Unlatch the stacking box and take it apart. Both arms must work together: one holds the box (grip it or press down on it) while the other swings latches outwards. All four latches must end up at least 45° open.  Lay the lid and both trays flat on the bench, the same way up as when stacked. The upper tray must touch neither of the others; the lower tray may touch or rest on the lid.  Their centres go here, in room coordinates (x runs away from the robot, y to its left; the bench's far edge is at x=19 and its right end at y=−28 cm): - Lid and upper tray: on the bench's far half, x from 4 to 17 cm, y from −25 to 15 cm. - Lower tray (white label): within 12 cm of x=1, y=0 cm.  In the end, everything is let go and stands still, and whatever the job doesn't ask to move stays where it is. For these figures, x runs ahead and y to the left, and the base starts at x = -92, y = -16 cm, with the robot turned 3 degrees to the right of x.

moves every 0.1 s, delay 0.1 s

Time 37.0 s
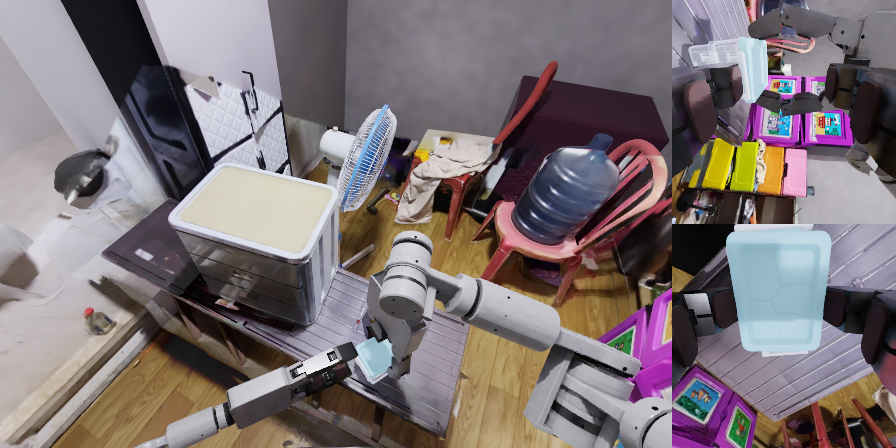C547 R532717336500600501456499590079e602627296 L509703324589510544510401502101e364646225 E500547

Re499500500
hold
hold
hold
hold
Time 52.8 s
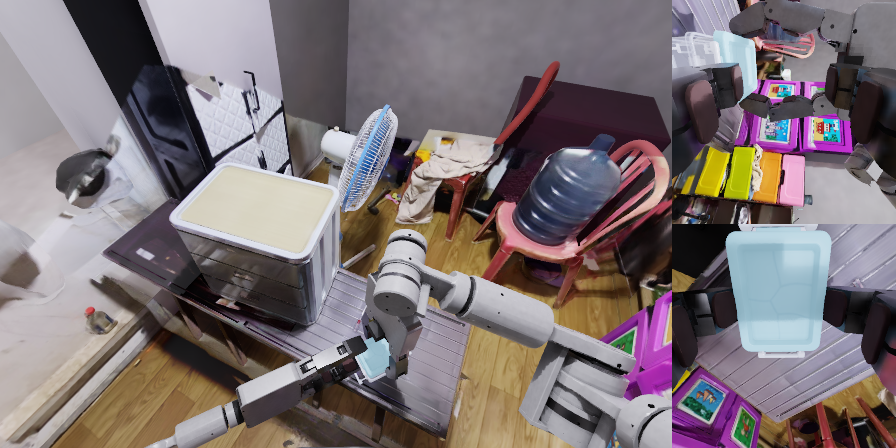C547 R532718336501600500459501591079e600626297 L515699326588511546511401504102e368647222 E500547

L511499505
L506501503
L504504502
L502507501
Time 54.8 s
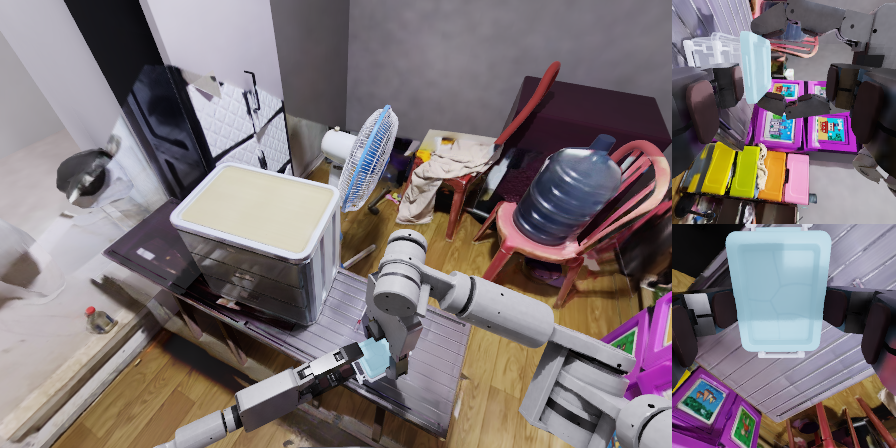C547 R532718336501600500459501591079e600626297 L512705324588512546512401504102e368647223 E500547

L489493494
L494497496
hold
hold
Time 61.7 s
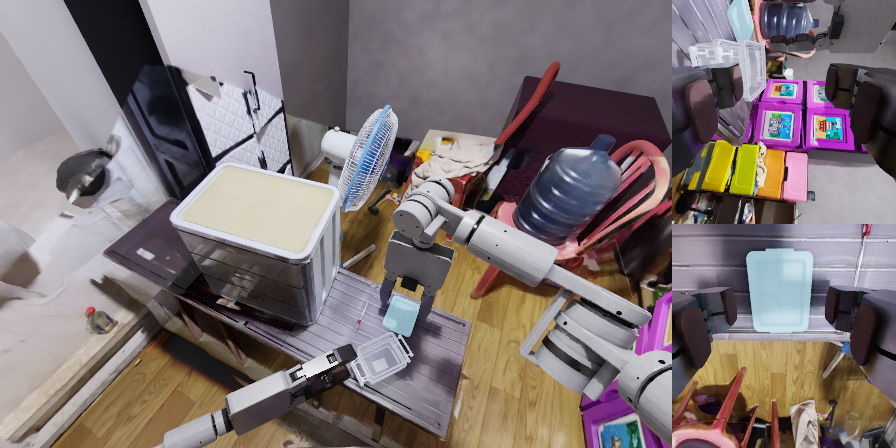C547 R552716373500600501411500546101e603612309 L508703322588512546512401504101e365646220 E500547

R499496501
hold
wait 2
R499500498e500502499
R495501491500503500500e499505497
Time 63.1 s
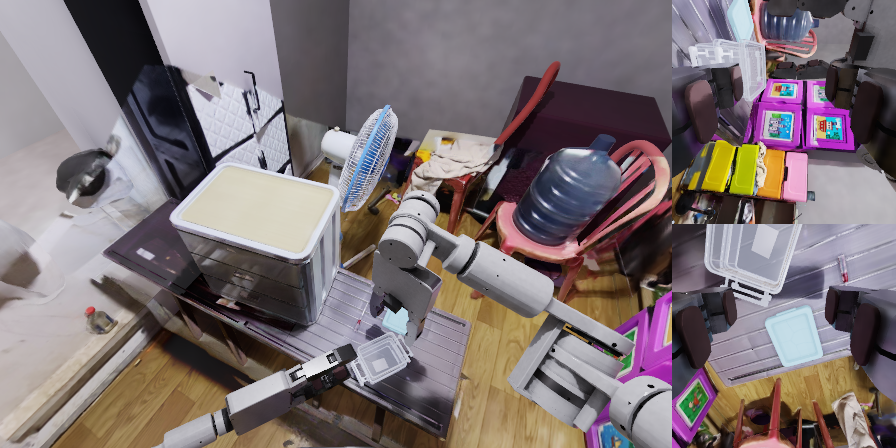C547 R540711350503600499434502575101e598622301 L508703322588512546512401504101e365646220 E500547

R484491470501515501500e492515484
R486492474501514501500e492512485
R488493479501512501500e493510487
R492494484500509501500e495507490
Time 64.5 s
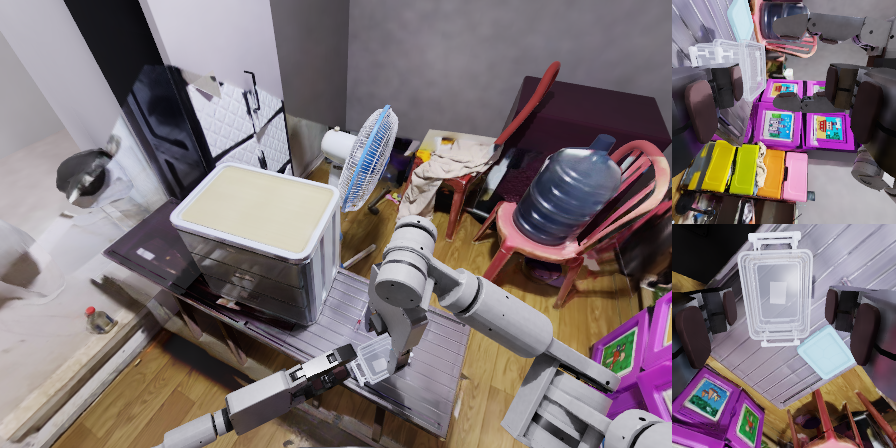C547 R532707335500600501462499593101e594630292 L508703322588512546512401504101e365646220 E500547

R502509501e507498504
R501508500e508496506
R502509502
R501509501
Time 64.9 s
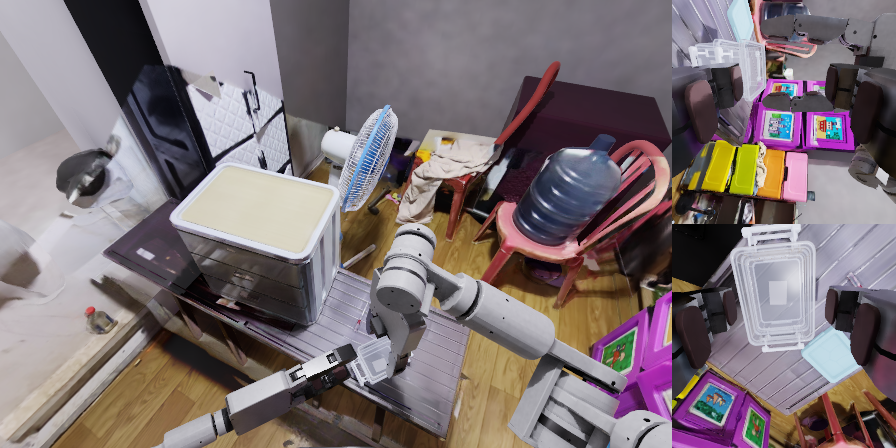C547 R532713335499600501467499594101e597631292 L508703322588512546512401504101e365646220 E500547

R500509500
R500506500
R501506499
R501507500e505497504
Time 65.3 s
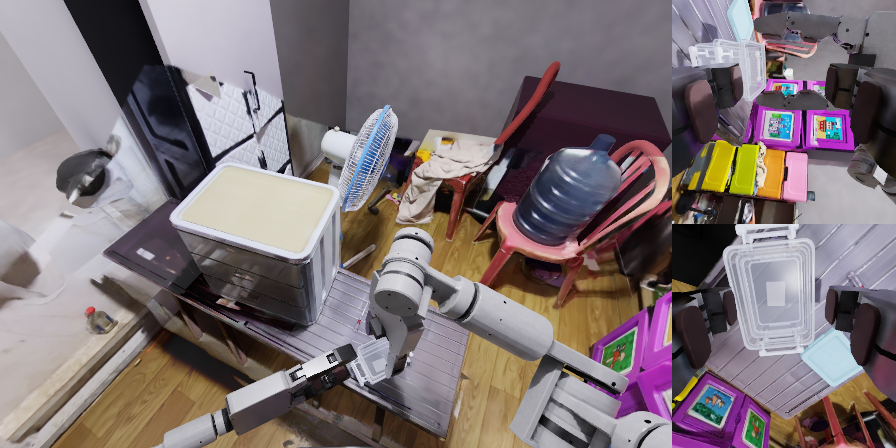C547 R532715336499600501467499594101e597631291 L508703322588512546512401504101e365646220 E500547

R501507499e505497504
R502504501500500499460
R500501500500500499460
R500500500500500500460
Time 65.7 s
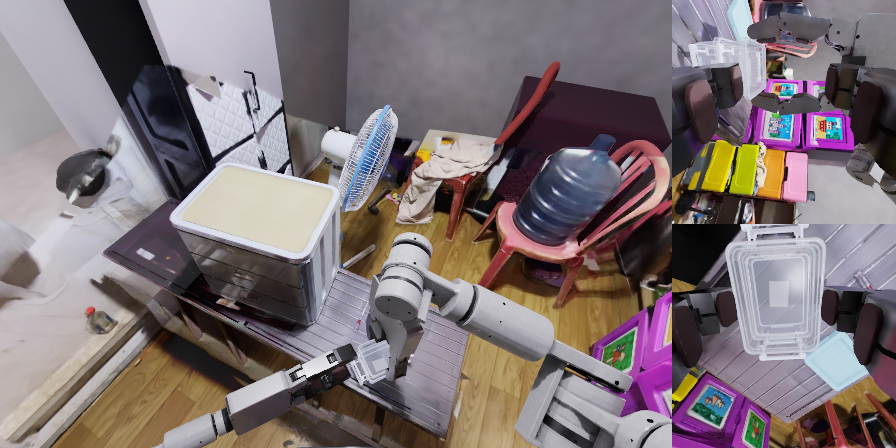C547 R533718335500600500467500594084e598631292 L508703322588512546512401504101e365646220 E500547

R500500500500500500460
R500500500500500500460
R500500500500500500460
R500494500
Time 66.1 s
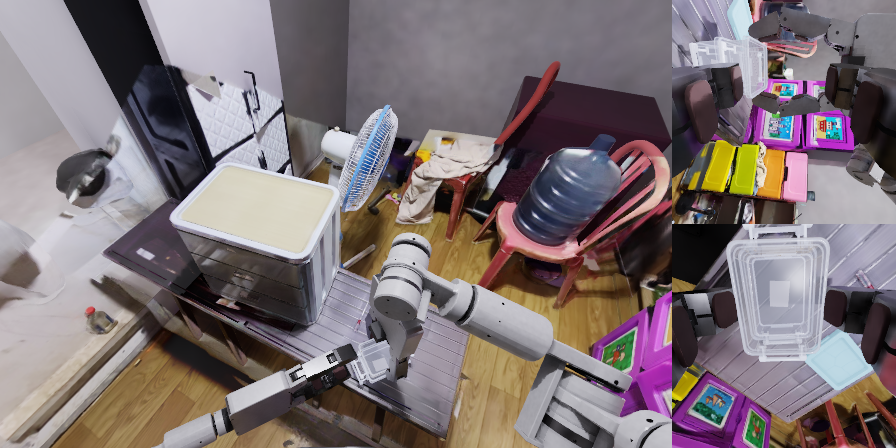C547 R533718335500600500467500594080e598631292 L508703322588512546512401504101e365646220 E500547

R500488500
R499486501
R499486501
R499492500
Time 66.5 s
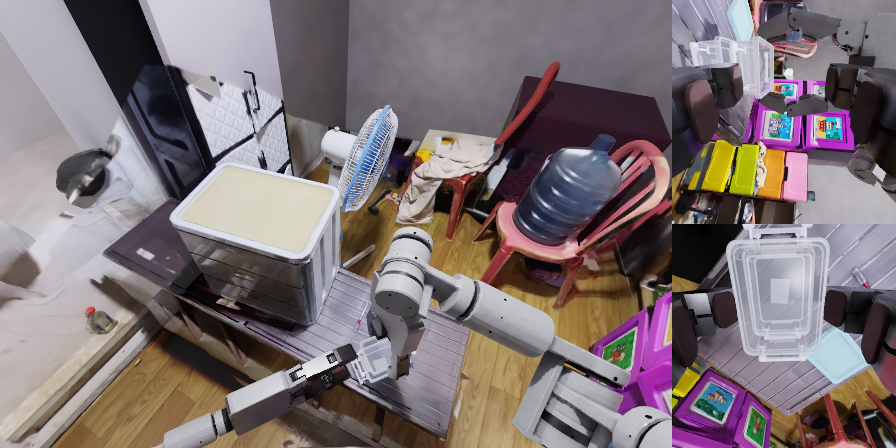C547 R533714335501600500467500594080e598630293 L508703322588512546512401504101e365646220 E500547

R499498500e505497504
Re505497504
R502499501
hold
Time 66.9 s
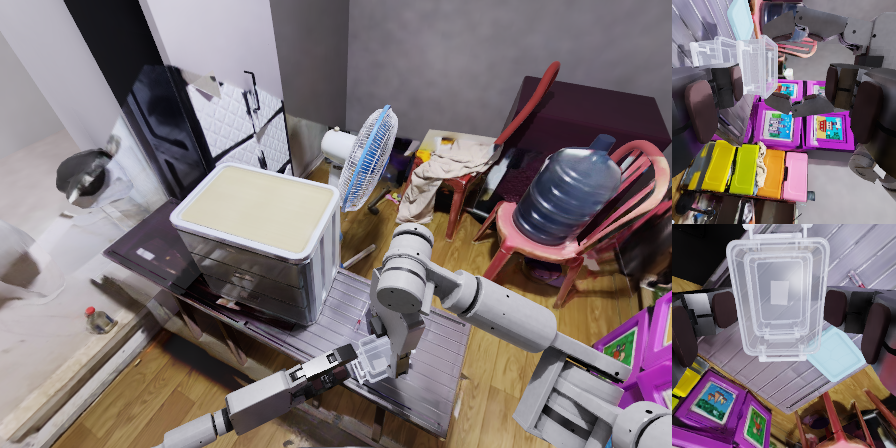C547 R532712335500600500467500594080e598628295 L508703322588512546512401504101e365646220 E500547

hold
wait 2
R502501501500499500490e503500500
R508502504500496500490e507500501
R516503508500493500490e514499502
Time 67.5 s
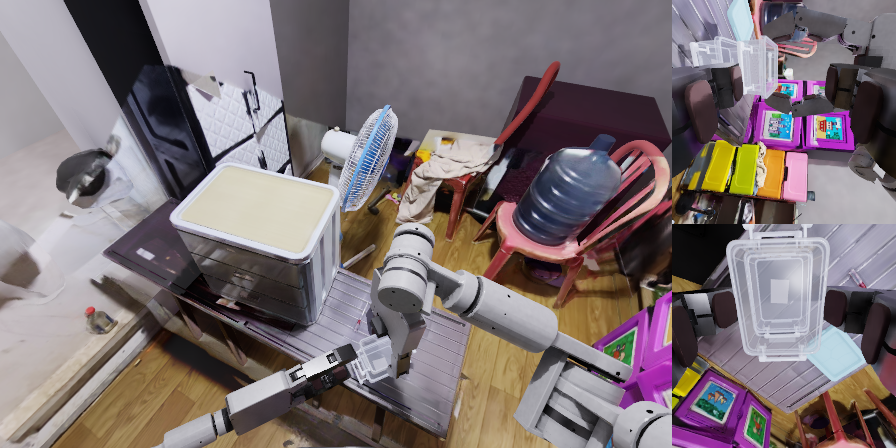C547 R534713336501600500466500594080e600628295 L508703322588512546512401504101e365646220 E500547

R524504511499490500490e520497503
R531505514499487500490e524496504
R537505516500485499490e528496503
R541504517500484499490e530494503
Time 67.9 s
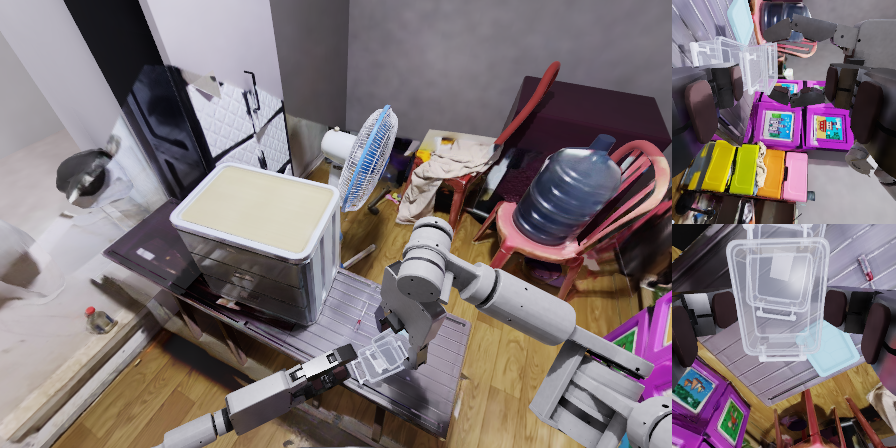C547 R544715341501600500449501586080e608627296 L508703322588512546512401504101e365646220 E500547

R542503518500483500490e532493502
R543502518500483500490e533492501
R544501517500484500490e533491501
R542499516500485500490e531491499
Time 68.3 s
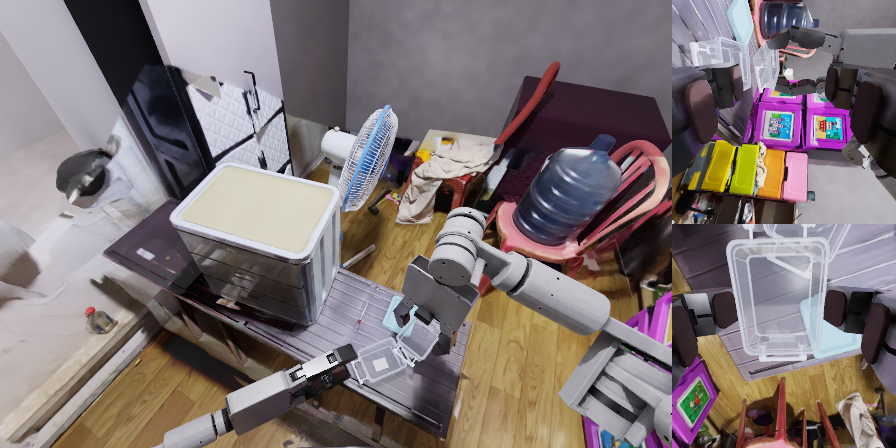C547 R561716348501600500427501569080e621624297 L508703322588512546512401504101e365646220 E500547

R539498514500486500490e528491499
R535497513501487500490e526492498
R529497510501490500490e521493497
R521498507500493500490e515495498
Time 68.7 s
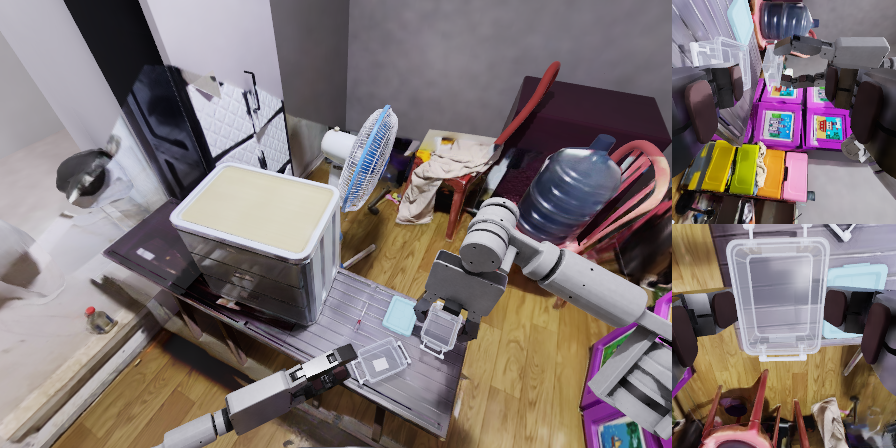C547 R577715354501600500414501551080e632621297 L508703322588512546512401504101e365646220 E500547

R512499504500496500490e509497499
R505499502e505499499
hold
hold
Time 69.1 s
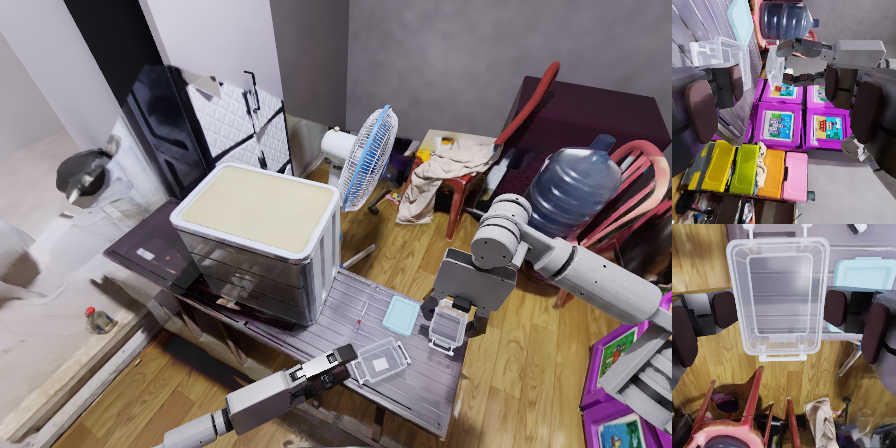C547 R581714356501600501411500546080e635619297 L508703322588512546512401504101e365646220 E500547

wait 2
R499514500e500504496
R499540500e497511490
R501545498e497513489
R502523496e499507494
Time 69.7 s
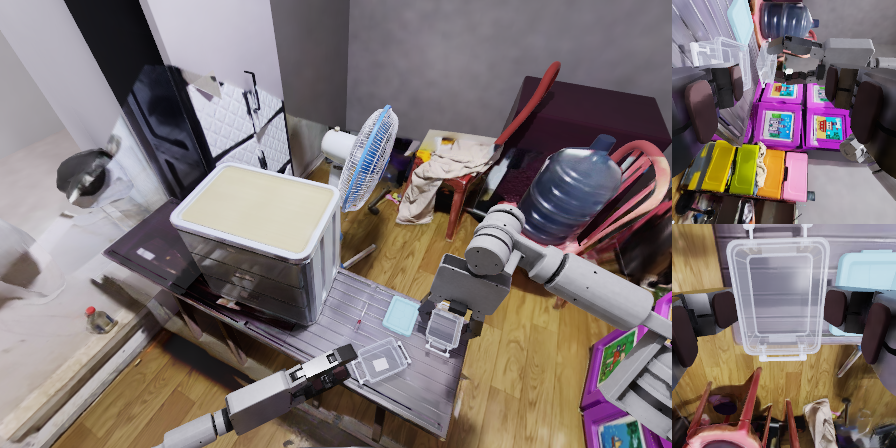C547 R580721357500600502412499547080e635621295 L508703322588512546512401504101e365646220 E500547

R501505498
hold
hold
hold
R500500500500500500530
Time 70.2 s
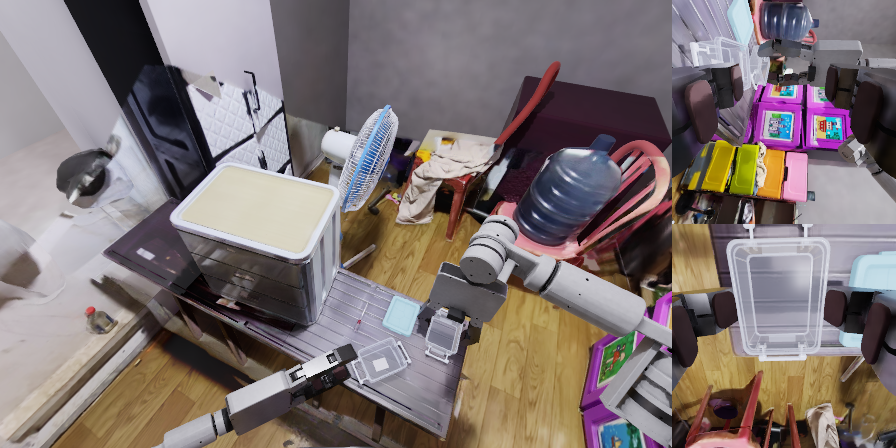C547 R581728356501600501412500547080e634623294 L508703322588512546512401504101e365646220 E500547

R500500500500500500530
R500500500500500500530
hold
hold
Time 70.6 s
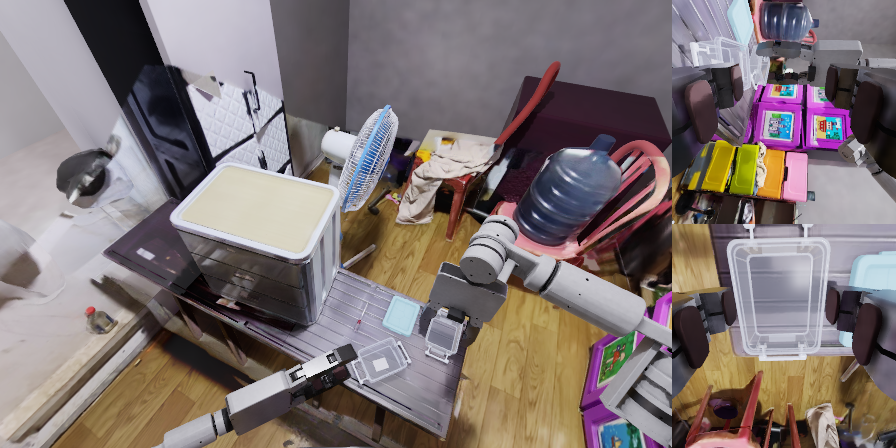C547 R581728356501600501412500547101e634622294 L508703322588512546512401504101e365646220 E500547

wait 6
R499482501e503495503
R499448501e506486511
R500442502e507484512
R500471503e504492505
R500494502
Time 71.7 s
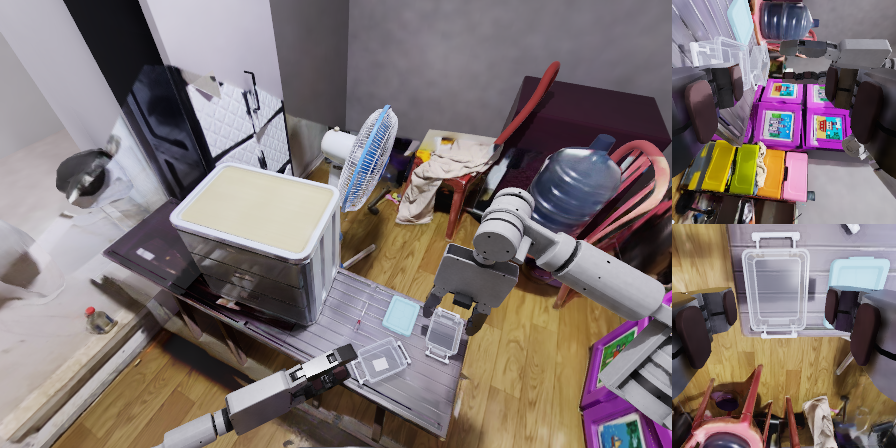C547 R580710357500600501411499546101e636618298 L508703322588512546512401504101e365646220 E500547

hold
hold
hold
hold
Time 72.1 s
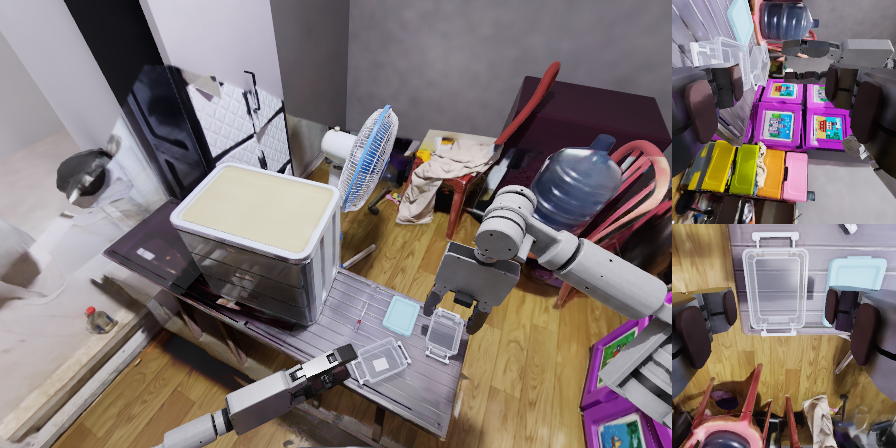C547 R580710357500600502411499546101e636618298 L508703322588512546512401504101e365646220 E500547

hold
hold
hold
hold
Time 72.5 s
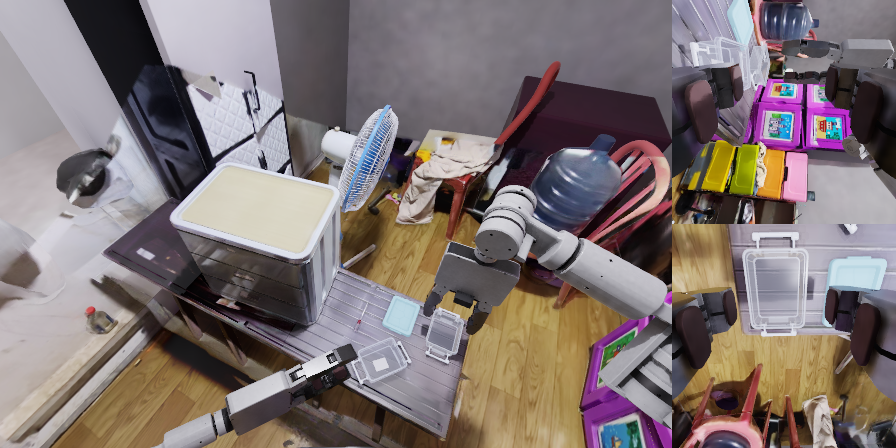C547 R580710357500600501411499546101e636618298 L508703322588512546512401504101e365646220 E500547

hold
hold
hold
hold
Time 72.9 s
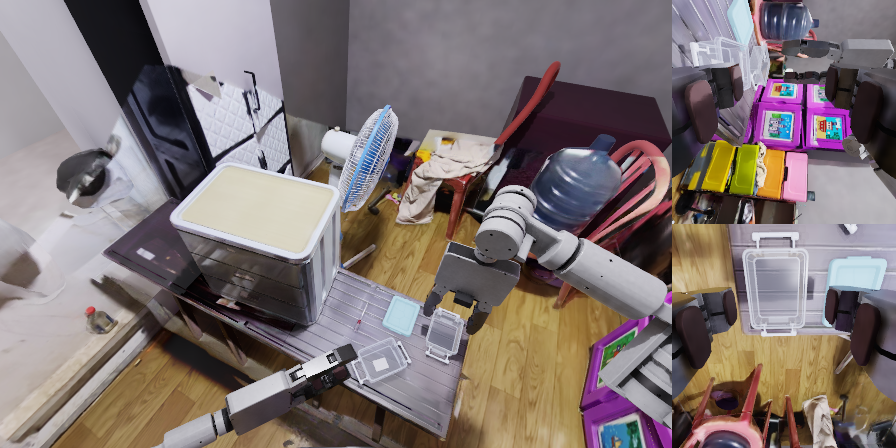C547 R580710357500600501411499546101e636618298 L508703322588512546512401504101e365646220 E500547

done
